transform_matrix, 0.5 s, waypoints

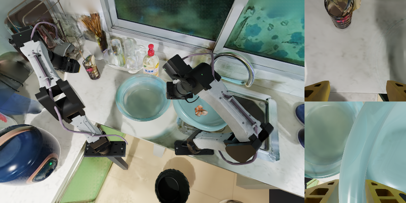R 178 -107 259, 37 11 -92, 7 -99 -9, 25. L 320 374 261, 37 -19 -91, -26 -96 10, 61. Camera -190 -3 849, 49 -1 -87, -1 -100 1
right matrix: 0.928 0.068 0.367 0.178 0.029 -0.993 0.112 -0.107 0.372 -0.094 -0.923 0.259; gripper: 0.025
left matrix: 0.893 -0.258 0.368 0.320 -0.198 -0.961 -0.193 0.374 0.404 0.099 -0.909 0.261; gripper: 0.061

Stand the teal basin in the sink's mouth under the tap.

right matrix: 0.929 -0.193 0.316 0.229 -0.171 -0.980 -0.096 -0.279 0.329 0.035 -0.944 0.163; gripper: 0.000
left matrix: 0.893 -0.259 0.369 0.320 -0.199 -0.961 -0.193 0.374 0.404 0.099 -0.909 0.261
